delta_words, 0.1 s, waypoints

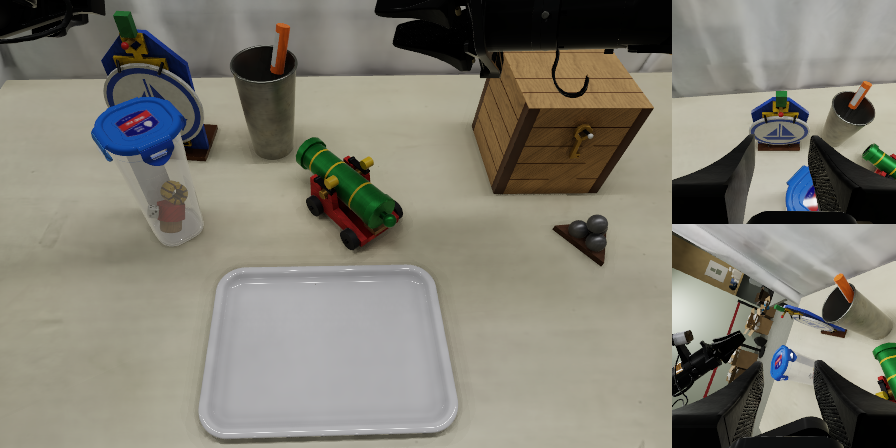R 62 203 397, -88 27 40, 42 84 34, 39. L -249 202 406, 7 57 82, 100 0 -9, 40. Camera 484, 1 78 63, 100 -2 0

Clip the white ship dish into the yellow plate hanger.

done
